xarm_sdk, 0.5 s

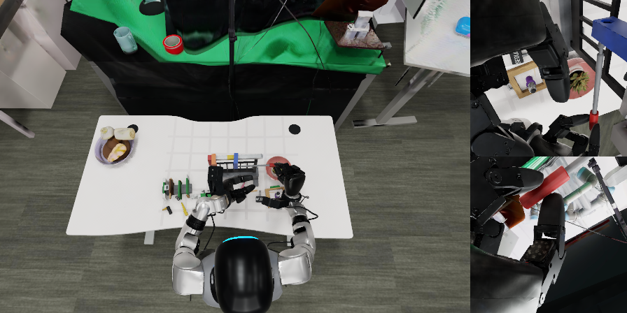R 364 -174 180, 88 45 -16, 25 -14 96, 13, tips -8 78 125, 2 100 124, -44 50 62. L 297 -64 213, 15 -97 18, -79 -1 61, 49, tips -16 -57 127, -17 -117 126, -52 -47 58. Camera 1 3 1077, 42 -2 -91, -8 -100 -2
right.set_servo_cartesian([364.2, -174.0, 180.4, 99.8, -13.4, 115.1])
right.set_gripper_position(104)
right.move_thumb(-7.9, 77.7, 125.3)
right.move_index(1.8, 99.6, 123.8)
right.move_middle(-43.8, 50.5, 62.0)
left.set_servo_cartesian([296.6, -63.6, 213.2, 74.0, -50.3, 21.3])
left.set_gripper_position(418)
left.move_thumb(-16.4, -56.8, 127.3)
left.move_index(-17.4, -117.3, 126.3)
left.move_middle(-51.6, -47.5, 58.4)

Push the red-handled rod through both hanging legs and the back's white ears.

right.set_servo_cartesian([364.1, -185.6, 181.3, 99.2, -13.5, 115.2])
right.set_gripper_position(0)
right.move_thumb(-7.9, 77.6, 125.3)
right.move_index(1.7, 100.0, 123.9)
left.set_servo_cartesian([296.6, -63.6, 213.1, 73.9, -50.4, 21.4])
left.set_gripper_position(451)
left.move_thumb(-16.3, -57.7, 127.2)
left.move_index(-17.2, -116.6, 126.2)
